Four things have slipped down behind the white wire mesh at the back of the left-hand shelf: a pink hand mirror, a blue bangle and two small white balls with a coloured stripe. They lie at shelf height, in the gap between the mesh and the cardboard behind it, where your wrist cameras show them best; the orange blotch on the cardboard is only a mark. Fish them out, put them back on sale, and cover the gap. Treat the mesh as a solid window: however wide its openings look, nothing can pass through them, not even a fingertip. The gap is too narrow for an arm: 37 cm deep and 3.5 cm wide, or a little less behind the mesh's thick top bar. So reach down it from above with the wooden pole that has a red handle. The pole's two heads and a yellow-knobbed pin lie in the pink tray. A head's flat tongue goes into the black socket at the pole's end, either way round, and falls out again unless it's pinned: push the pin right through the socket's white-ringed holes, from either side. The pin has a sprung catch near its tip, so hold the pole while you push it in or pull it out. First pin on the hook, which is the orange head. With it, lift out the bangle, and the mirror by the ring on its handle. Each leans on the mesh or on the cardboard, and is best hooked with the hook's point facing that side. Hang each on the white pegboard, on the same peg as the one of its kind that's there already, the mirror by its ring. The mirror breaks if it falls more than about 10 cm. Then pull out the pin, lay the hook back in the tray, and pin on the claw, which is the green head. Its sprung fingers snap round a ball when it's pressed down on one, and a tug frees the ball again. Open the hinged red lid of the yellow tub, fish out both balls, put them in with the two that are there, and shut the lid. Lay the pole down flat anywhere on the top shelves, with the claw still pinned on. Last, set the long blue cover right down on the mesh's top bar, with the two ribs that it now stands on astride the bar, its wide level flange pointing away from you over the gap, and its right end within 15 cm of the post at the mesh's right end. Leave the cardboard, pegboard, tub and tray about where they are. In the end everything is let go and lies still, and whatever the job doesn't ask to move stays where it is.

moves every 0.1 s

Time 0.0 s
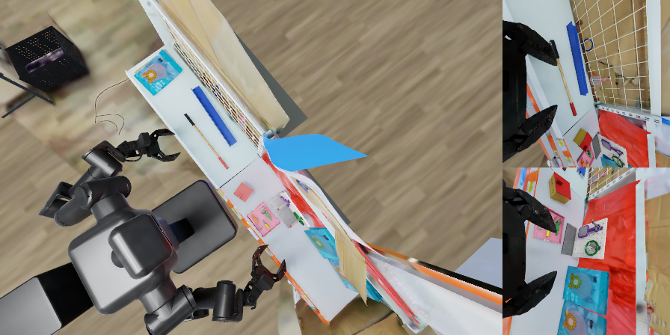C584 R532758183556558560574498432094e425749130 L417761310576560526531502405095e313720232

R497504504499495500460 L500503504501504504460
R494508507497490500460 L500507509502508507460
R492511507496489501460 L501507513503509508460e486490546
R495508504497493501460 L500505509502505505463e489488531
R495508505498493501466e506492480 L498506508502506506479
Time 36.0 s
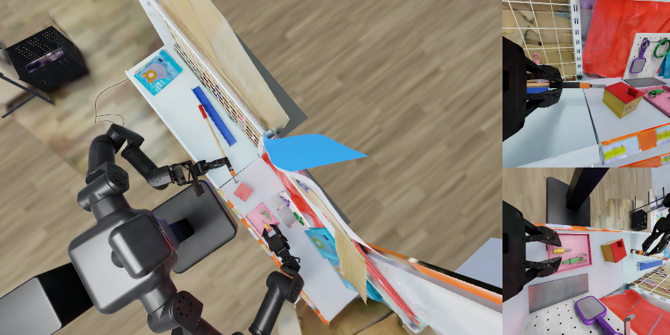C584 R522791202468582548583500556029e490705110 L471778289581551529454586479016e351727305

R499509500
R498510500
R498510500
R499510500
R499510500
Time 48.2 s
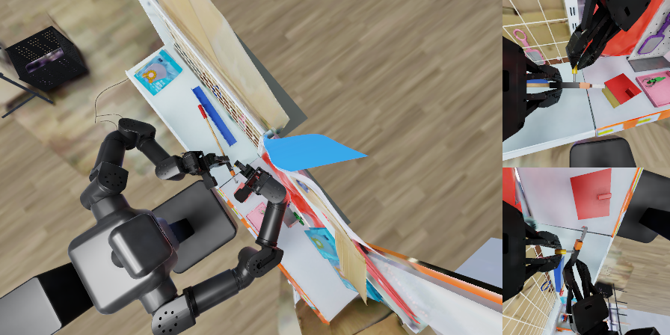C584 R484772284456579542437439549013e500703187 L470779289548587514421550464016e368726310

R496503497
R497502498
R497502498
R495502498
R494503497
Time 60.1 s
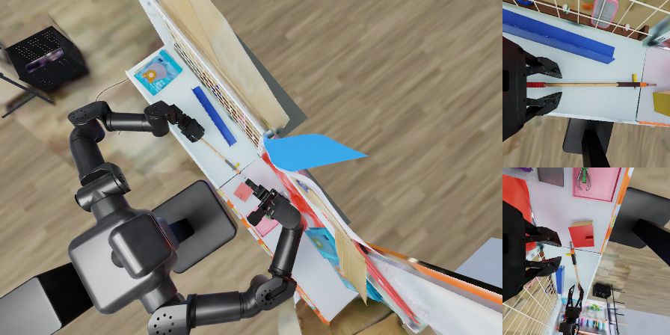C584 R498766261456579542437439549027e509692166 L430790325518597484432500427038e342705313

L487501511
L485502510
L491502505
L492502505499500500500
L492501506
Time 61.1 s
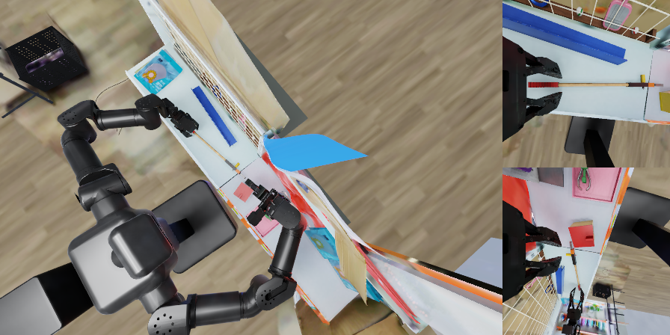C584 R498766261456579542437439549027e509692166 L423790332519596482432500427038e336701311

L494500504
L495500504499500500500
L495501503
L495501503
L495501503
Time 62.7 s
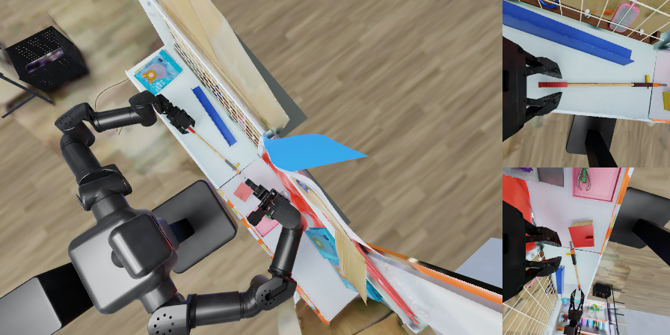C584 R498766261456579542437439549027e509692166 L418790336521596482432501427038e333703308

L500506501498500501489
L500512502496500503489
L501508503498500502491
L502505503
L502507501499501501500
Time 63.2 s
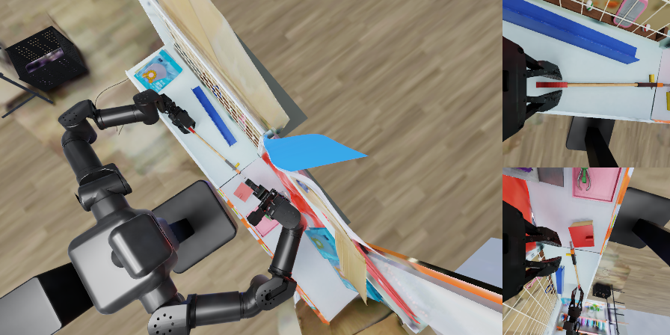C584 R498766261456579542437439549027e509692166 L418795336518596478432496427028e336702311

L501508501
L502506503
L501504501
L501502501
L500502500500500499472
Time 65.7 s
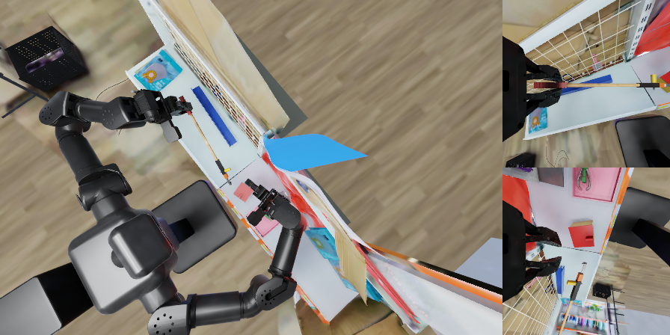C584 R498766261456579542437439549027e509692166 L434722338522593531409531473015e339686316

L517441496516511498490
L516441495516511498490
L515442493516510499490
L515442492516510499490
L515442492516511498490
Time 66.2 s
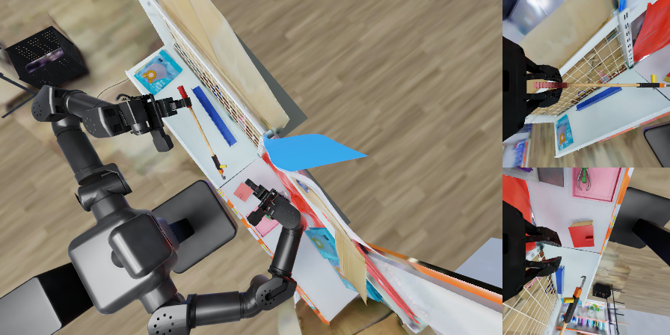C584 R498766261456579542437439549027e509692166 L442694334531581550406535500015e344674319

L514442492515510498490
L514443491515510498490
L513443490516510498490
L513443490516510498490
L512444489516511498490
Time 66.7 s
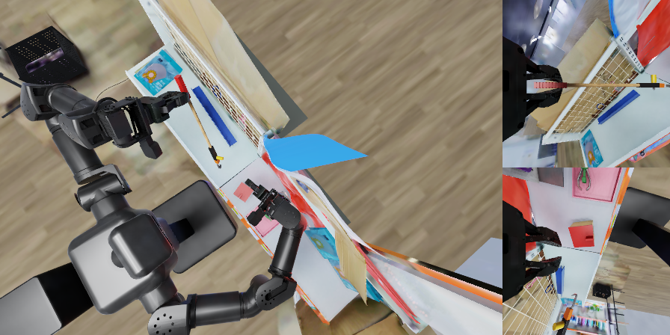C584 R498766261456579542437439549027e509692166 L449664329544563564410532530015e349660318

L512445488515511498490
L511445487515510498490
L510445487516510498490
L510447486516510499490
L509448486515510499490
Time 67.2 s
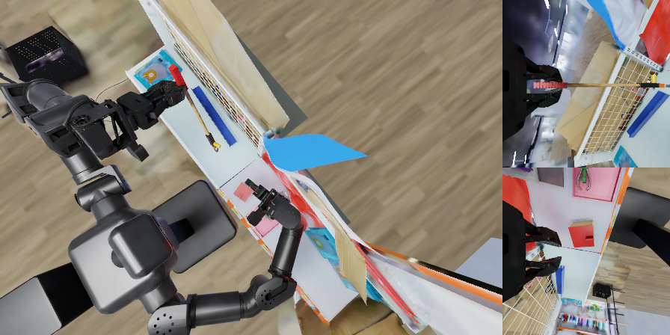C584 R498766261456579542437439549027e509692166 L455639323558544569419521554015e351649314

L509448486515510498490
L508448486515510498490
L507450485515510498490
L506450485515510498490e497481487
L508454488514510499490e498481487
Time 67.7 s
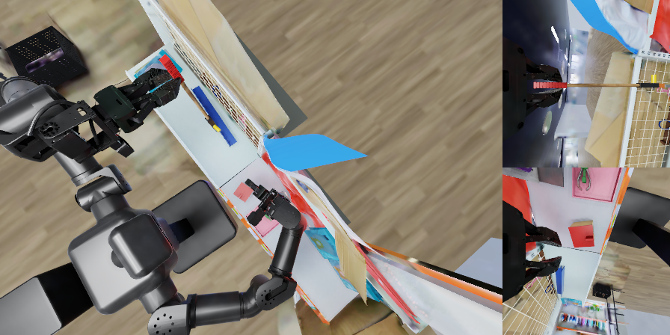C584 R498766261456579542437439549027e509692166 L460614316572524565432505573015e352640310

L508457493513508499490
L515467503509506500490
L521473509507505500490
L519486512503502500490
L513495510500501501490
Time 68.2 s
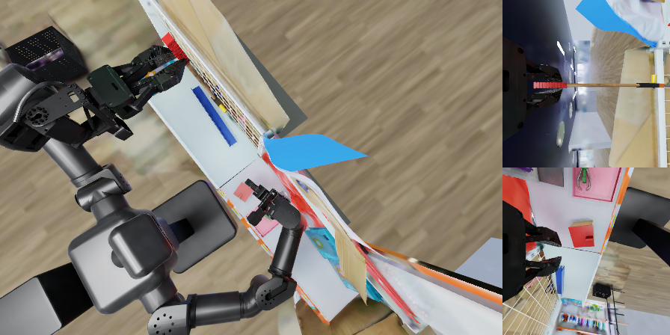C584 R498766261456579542437439549027e509692166 L468601318577516561439496579015e355634307

L511499509
L511499510
L512499509
L512499509499500501490
L511499509
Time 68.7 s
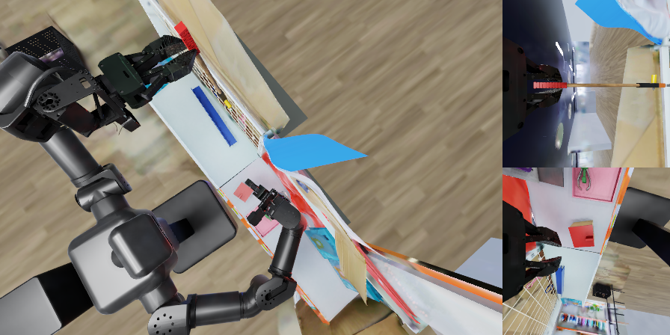C584 R498766261456579542437439549027e509692166 L473600323578517561439496579015e359632306

L507499506
L506500506
L508500506500500501490
L508501507
L507500506
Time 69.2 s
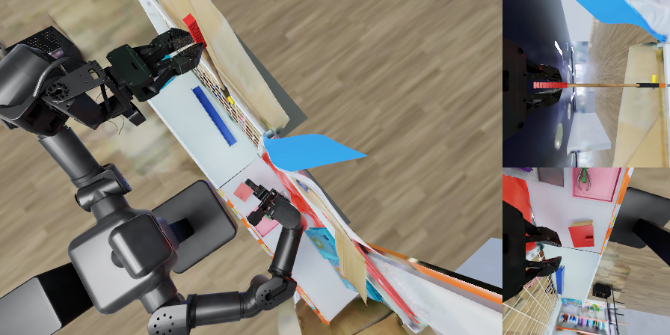C584 R498766261456579542437439549027e509692166 L476600326577518561439495579015e361631306

L506500506
L506500504
L506500504499500501490
L506500504
L505500503
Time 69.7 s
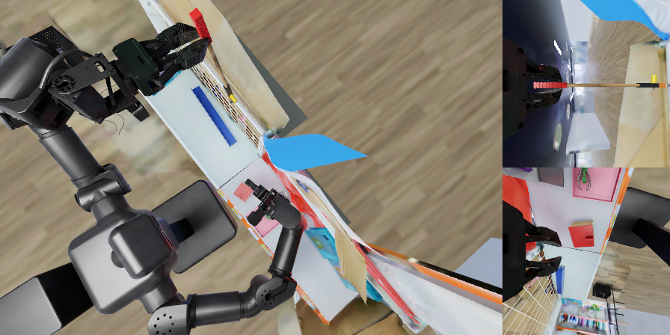C584 R498766261456579542437439549027e509692166 L479600328577519561439495579015e363630305

L504500503
L504500503
L504500503
L504500503
L504500503
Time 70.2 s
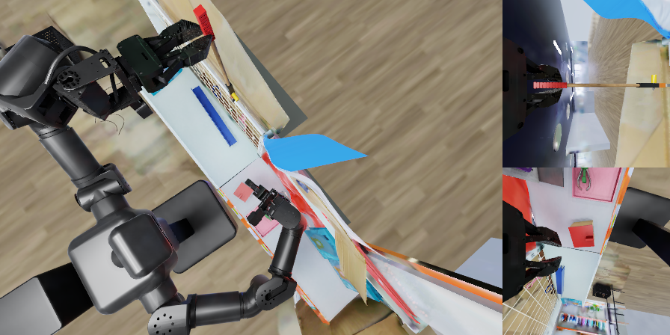C584 R498766261456579542437439549027e509692166 L481600330577519561439495579015e365630305

L504500503
L505500503
L505500503500500501490
L504500503
L503499502
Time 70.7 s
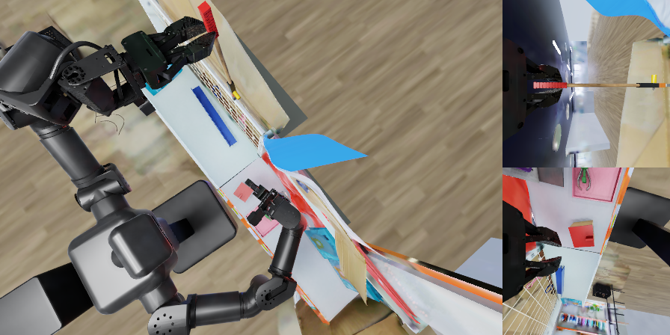C584 R498766261456579542437439549027e509692166 L483600332577520561439495579015e366629305

hold
hold
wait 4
L503501499
L507502499502500498490
L509507501
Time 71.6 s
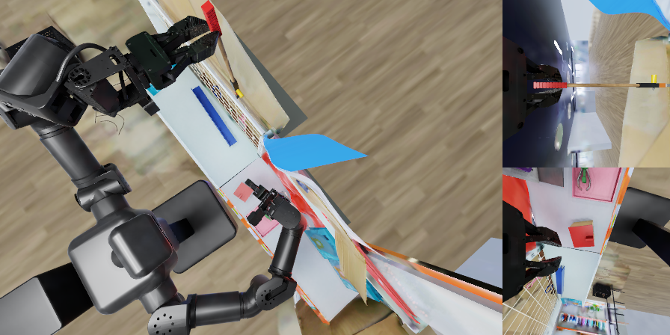C584 R498766261456579542437439549027e509692166 L485601332577518561439495579015e367629305

L509512503500501501490
L507509504
L505509505499500501490
L506511505498500501490
L506513506
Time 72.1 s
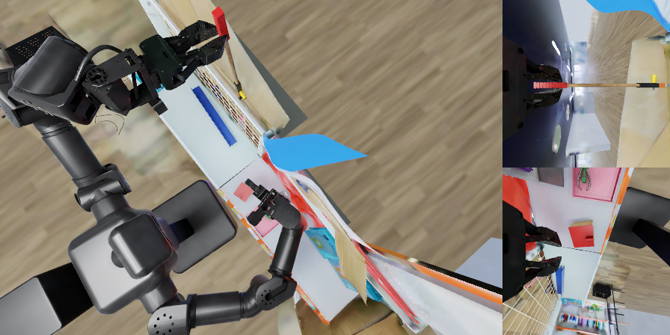C584 R498766261456579542437439549027e509692166 L488606334577520560439495579015e368631307

L506513506498499502490
L504510504
L504509504499500501490
L505511505498500501490
L505514506
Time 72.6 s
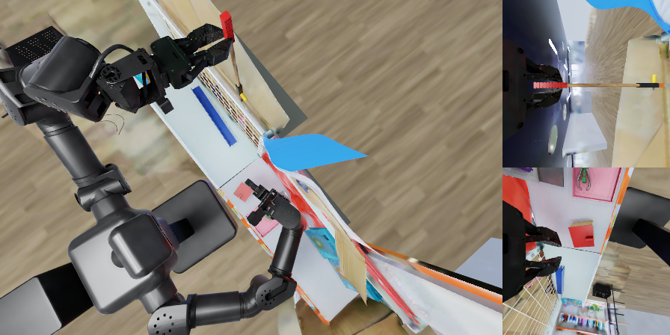C584 R498766261456579542437439549027e509692166 L491611336576523560439495579015e370632308

L505514506498500502490
L505514505498500502490
L505513505
L505514504499500502490
L504516504
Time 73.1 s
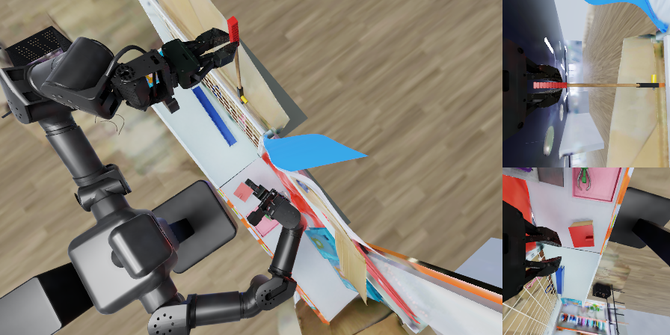C584 R498766261456579542437439549027e509692166 L493618339576527560439495579015e371633309

L504515504498500501490
L503515504
L502511503498500501490
L501512502
L500513501
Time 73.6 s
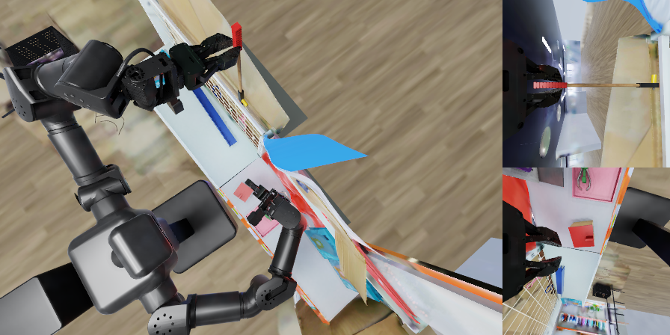C584 R498766261456579542437439549027e509692166 L495624340575529559439496579015e371635311

L500516501
L500516501
L500516502
L499516502
L499516501499500501490
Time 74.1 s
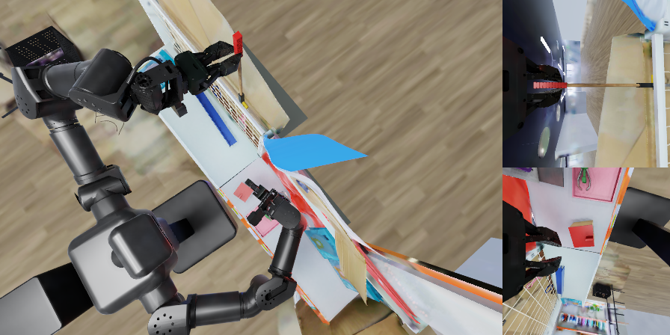C584 R498766261456579542437439549027e509692166 L495631341575529559439496579015e369639313

L499511501
L500511502
L501513502499500500490
L502516502
L502515503499500501490
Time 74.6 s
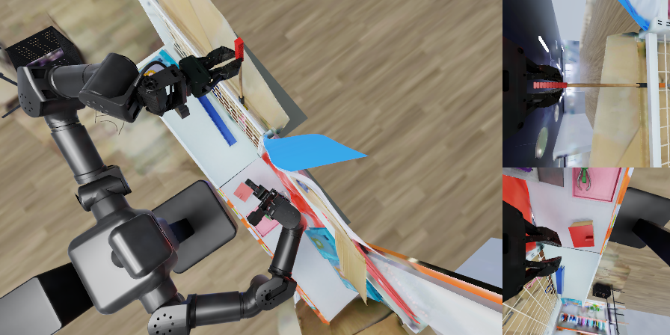C584 R498766261456579542437439549027e509692166 L495638342575531559439497579015e368642315

L501516502
L501515502499500501490
L501516502
L501512502499500500490
L500513501
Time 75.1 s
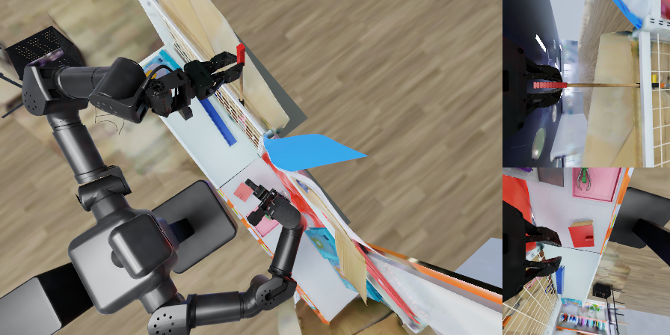C584 R498766261456579542437439549027e509692166 L496644343575532558439497579015e368645316

L500514501
L500517501499500501490
L499516501
L499515501
L499515501
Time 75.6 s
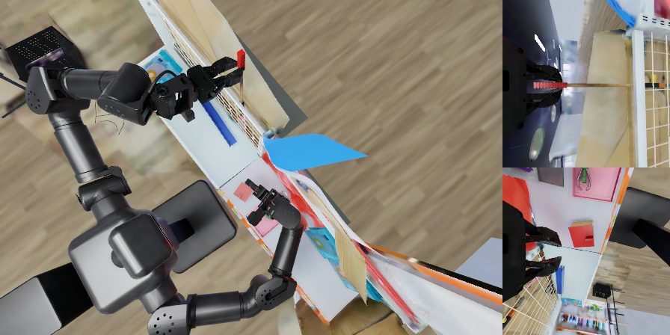C584 R498766261456579542437439549027e509692166 L496652343574533558439497579015e367648318

L499515500
L499513500499500500490
L499508500
L499507500
L499507500
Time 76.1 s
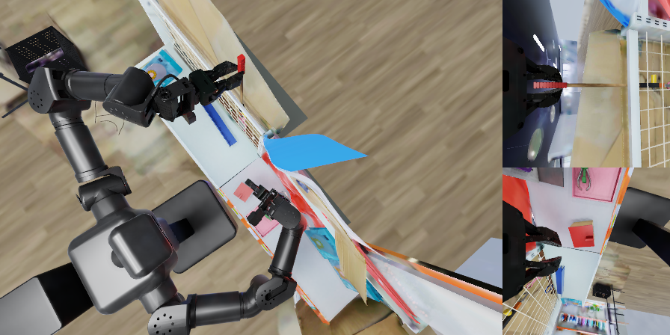C584 R498766261456579542437439549027e509692166 L495657343575533558439498580015e366650319

L499510500
L499508500
L499508500
L499507501
L499506501
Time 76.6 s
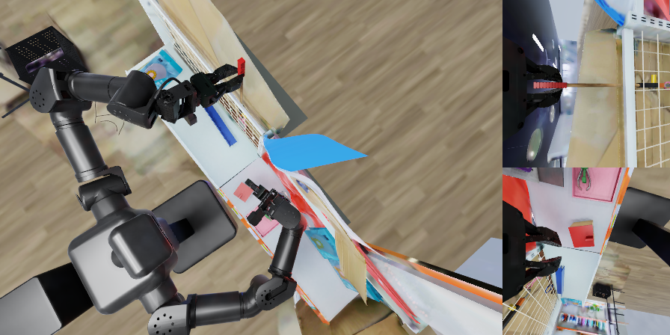C584 R498766261456579542437439549027e509692166 L495660343575534558439498580015e365652319

L499505500
L499505499
L499506500
L499505500
L499505500
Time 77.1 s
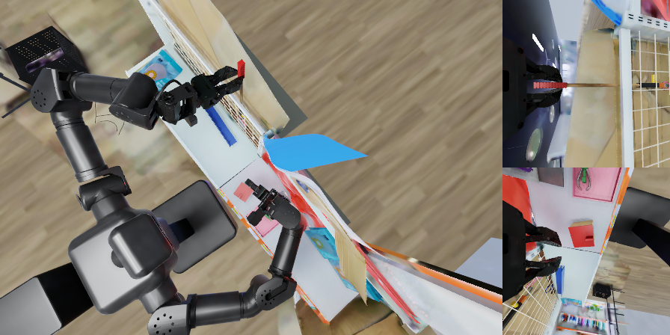C584 R498766261456579542437439549027e509692166 L495662343575534558439498580015e364653320

L499505500
L498506501
L498506501
L499505500500500499490
L500504499
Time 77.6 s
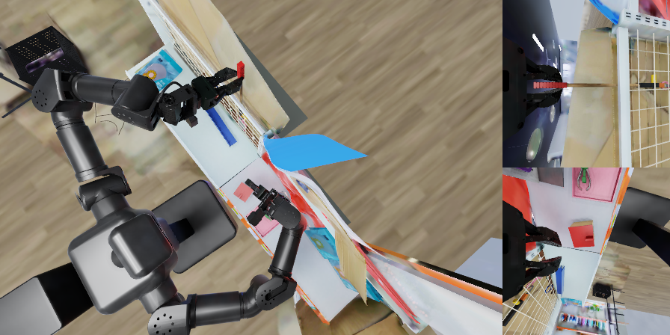C584 R498766261456579542437439549027e509692166 L495665344575533558439498579015e364655320

L499503499
L499501500
hold
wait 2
L499500502
L499500503500500499490
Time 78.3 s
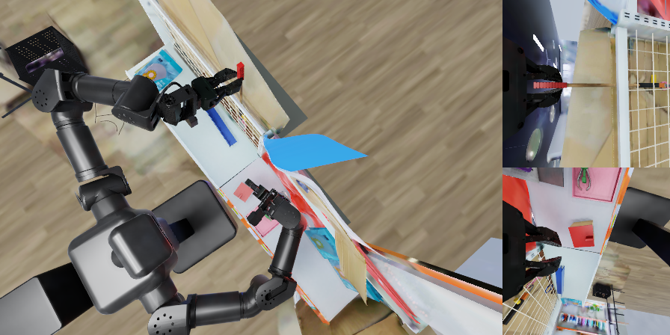C584 R498766261456579542437439549027e509692166 L494666344575533558440498580015e363655320

L497500502501499498490
L496500498502500497490
L496501496502500497490
L496501496
L497497497501500499490
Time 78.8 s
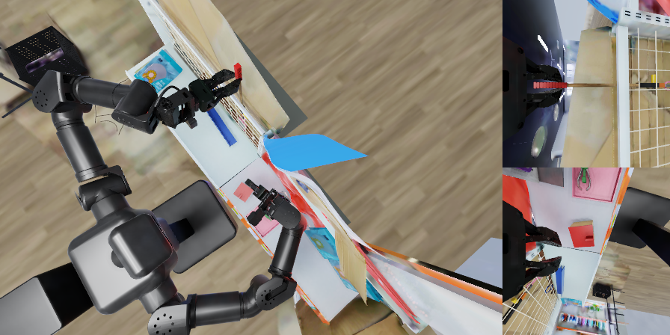C584 R498766261456579542437439549027e509692166 L493665343576528559439499579015e361658321

L498492499
L499487499
L500485499
L501483500
L501483501
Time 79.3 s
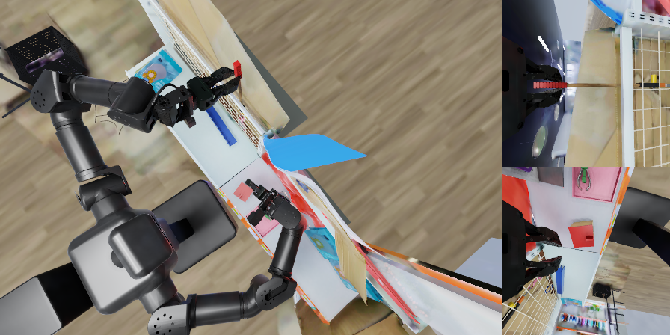C584 R498766261456579542437439549027e509692166 L493661343576528559439498579015e361656320

L502480501500500501490
L504479501499500501490
L505476502499500501490
L505478502499500502490
L503483501
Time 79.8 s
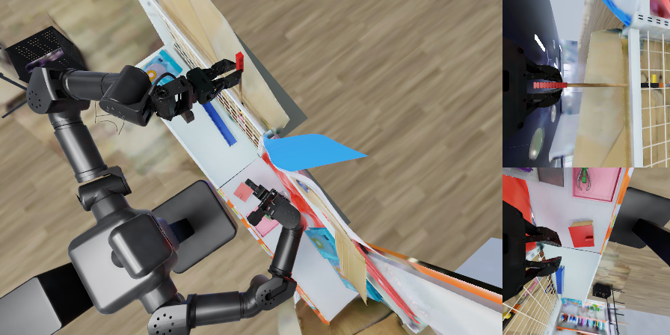C584 R498766261456579542437439549027e509692166 L494654344575533558439498579015e365650318

L501490500
L500497500
L500497499
L500497499
L500497499
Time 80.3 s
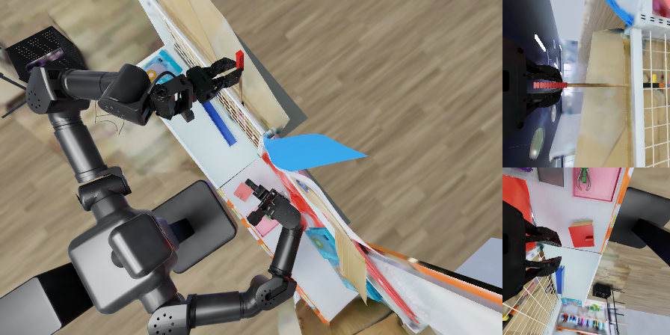C584 R498766261456579542437439549027e509692166 L495652344575532558439498579015e365649318

L500497499
L500497499
L500497499
L500498500
hold
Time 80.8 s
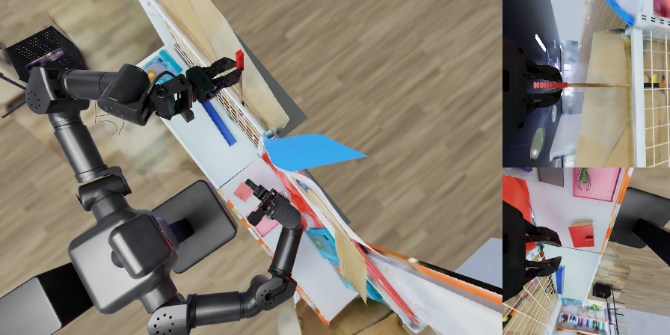C584 R498766261456579542437439549027e509692166 L495652344575532558439498579015e365649318

hold
hold
hold
hold
hold
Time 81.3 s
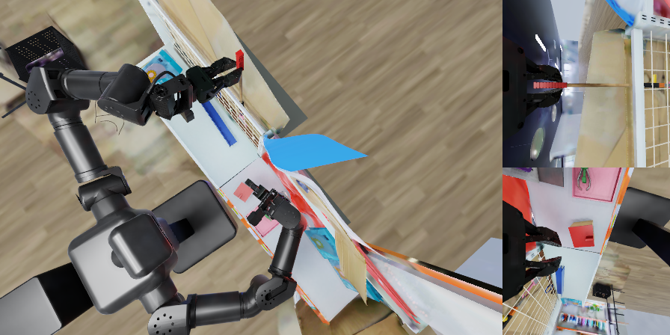C584 R498766261456579542437439549027e509692165 L495652344575532558439498579015e365649318

hold
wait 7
R499500501501501502509 L500494499
R499500501501503504509 L500488499
R499500501501504504507 L501484499
R499500501501504504500 L501484499501500499490
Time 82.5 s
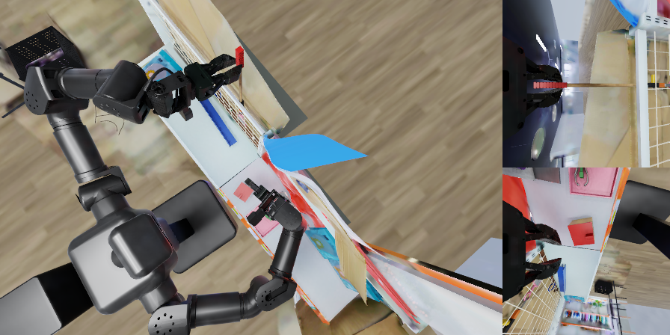C584 R497765261454577545442436550035e509693164 L495647344575532558439498579015e366647317

R498500501502504504500 L500484498
R499500501502505504500 L500485498
R498500501501504503500 L500487499
R499500501501503503500 L501488499
R498499501501503504500 L501487499
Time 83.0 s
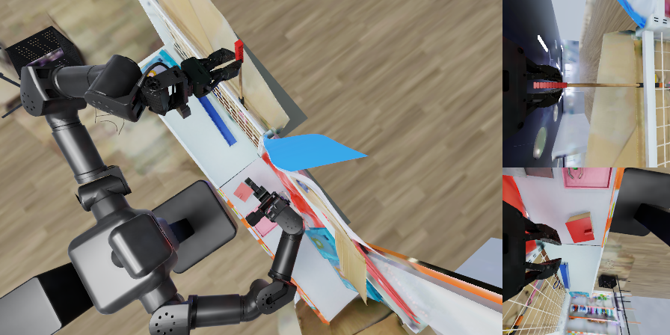C584 R497765262453572550449431552035e509695161 L495641343575531558439497579015e367643316

R499499501501504504500 L501485499
R499500501501504504500 L500484499501500499490
R498500501502504504500 L500485498
R499500501502505504500 L500485498
R498500501501504504500 L501487499
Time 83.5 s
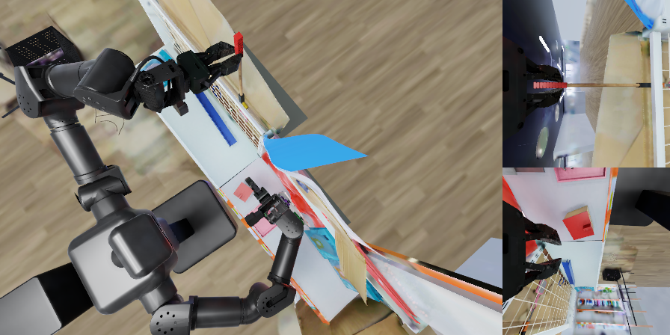C584 R496764263452568556458426553035e509697157 L495633343575530559439497579015e369640314

R498500500501503504500 L501487499
R499499501501503504500 L501487499
R499499502501504504500 L501485498
R499499502502505504500 L500485498
R498500501502504504500 L500485498501500500490
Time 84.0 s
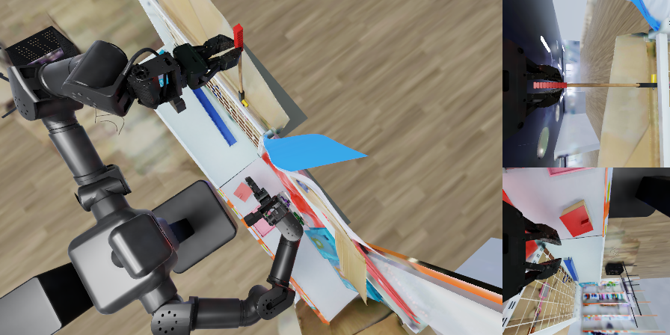C584 R496764264452563561467423554035e509699154 L495626342575530559439497579015e371636311

R498500500501504504500 L501484499
R498499501501503503500 L501487499
R498500500501503503500 L498488497
R499499502501504504500 L496488496501500499490
R499500501501504504500 L496486495
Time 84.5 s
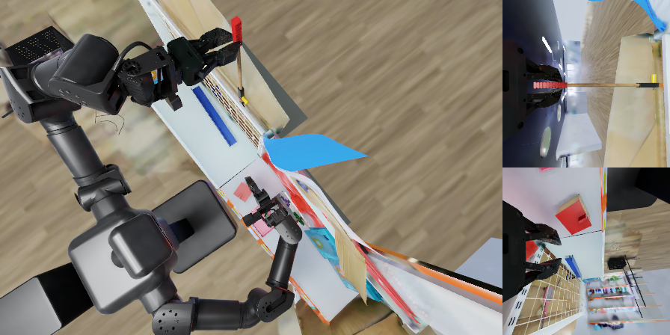C584 R496764264452559565475420555035e508701151 L494620341575529559439496579015e372633309

R499500501502504504500 L496487495502500499490
R498499501502504504500 L495486495502500498490
R498499501501504504500 L495487495
R498499501501503504500 L495487495501500499490
R499500501501502502500 L497491497
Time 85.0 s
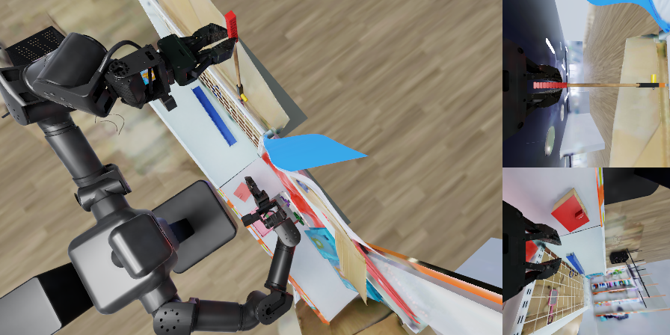C584 R495763265453555569483417554035e507702148 L492613339576525560439495579015e371632308

R499500501501503502500 L496491496501500498490
R498499501501503503500 L495490495
R498499501501503504500 L494487494502500498490
R499499502502504504500 L494487495
R499499501502504504500 L494488494502500498490
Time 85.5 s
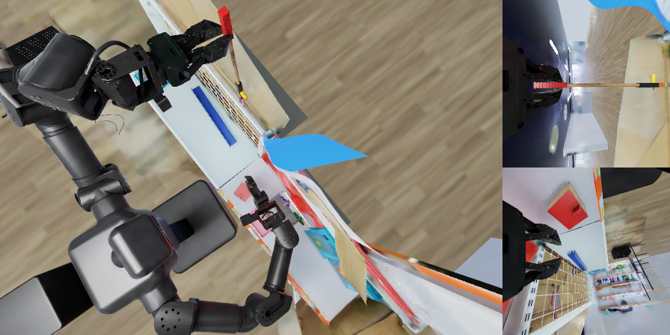C584 R495763266454550573491415552035e506704145 L490608336577522560439495579015e369631307

R498500500501504504500 L493487494
R499500501501504504500 L493488494502500498490
R498500501501502503500 L495490496
R499500501501503503500 L496490496
R499498502502504503500 L495488496501500499490
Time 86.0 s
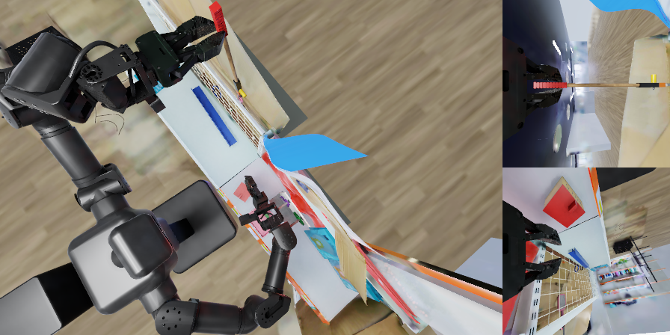C584 R494763266456547577498414551035e506705143 L487603334577519561439495579015e368630306

R498499501502504504500 L494486495
R498499501501503504500 L494487495501500498490
R499500501501503504500 L494487495
R499499501501504504500e495508493 L494487495501500498490
R498500501501504504500e495508492 L495487496
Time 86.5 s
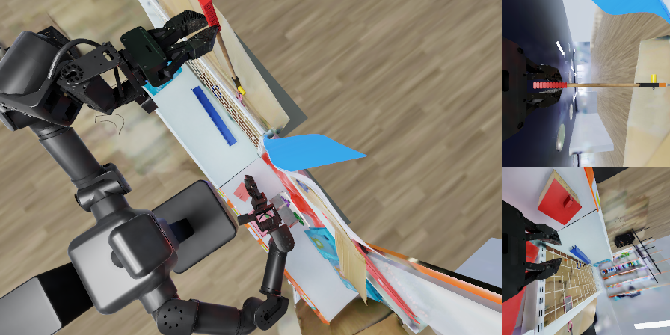C584 R494762267459542581508413549035e504708140 L484595331578515561439495579015e367628304

R497500501502504504500 L495486496502500499490
R498500501502504504500 L495486496
R499499501501504504500 L496486496501500498490
R499499501501504504500 L496486496
R498498501502504504500 L496486497
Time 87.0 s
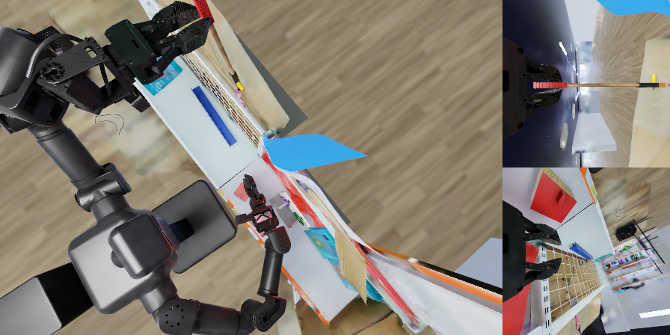C584 R493762268462537584516413546035e503710138 L482589330578513561439494579015e367626302

R498500501502504504500 L496485496501500499490
R498500501501504504500 L497488497
R498500501501504504500 L497489497501500499490
R498499501501504504500 L496487497
R499499501501504504500 L496486496501500498490
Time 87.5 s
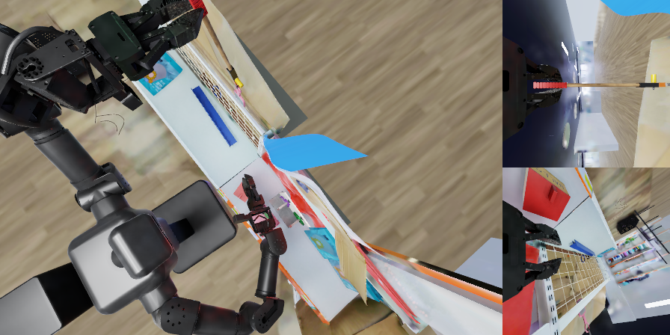C584 R493762269466533588525413542035e501711135 L480583328578511561439494579015e367623299

R499498501502504504500 L496485496
R499499501502504504500 L496486497501500499490
R498500501501504504500 L496485497501500498490
R498500501501503504500 L497489497
R498499501501503504500 L496490497
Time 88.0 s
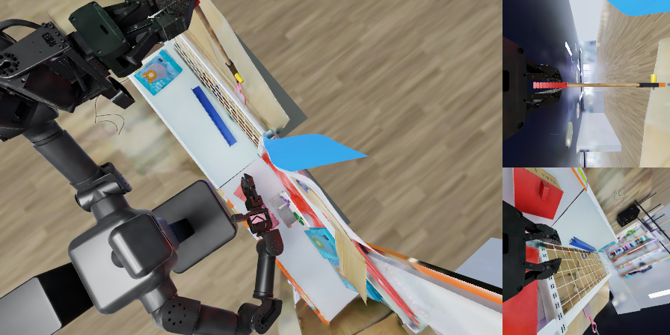C584 R492761269470528591534414538035e500713133 L478576327578508562439495579015e368621296

R499499501502504504500 L495488495501501499490
R498499501502504504500 L495486495
R498500501501505505500 L495487495
R498499502501505505500 L495487495501500499490
R498499501502504504500 L495487495
